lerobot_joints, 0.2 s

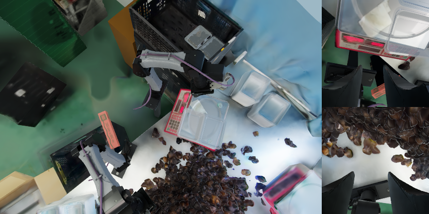R joints -28 63 74 -74 -5 -8, 190 -320 238, 46 -14 -88, -32 -95 -2, 53. L joints 8 74 91 -84 5 -14, 225 243 272, 39 -2 -92, 33 -93 16, 32. Camera 168 -67 1058, -9 21 -97, 91 41 0
{"right_j1.pos": -28.3, "right_j2.pos": 62.6, "right_j3.pos": 74.3, "right_j4.pos": -73.7, "right_j5.pos": -5.3, "right_j6.pos": -7.9, "right_grip.pos": 60, "left_j1.pos": 8.5, "left_j2.pos": 73.6, "left_j3.pos": 90.8, "left_j4.pos": -84.3, "left_j5.pos": 4.5, "left_j6.pos": -13.5, "left_grip.pos": 37}

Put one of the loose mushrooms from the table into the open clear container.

{"right_j1.pos": -35.5, "right_j2.pos": 57.5, "right_j3.pos": 67.3, "right_j4.pos": -70.3, "right_j5.pos": -6.0, "right_j6.pos": -9.6, "right_grip.pos": 60, "left_j1.pos": 6.7, "left_j2.pos": 69.3, "left_j3.pos": 86.2, "left_j4.pos": -82.8, "left_j5.pos": 4.0, "left_j6.pos": -22.9, "left_grip.pos": 37}
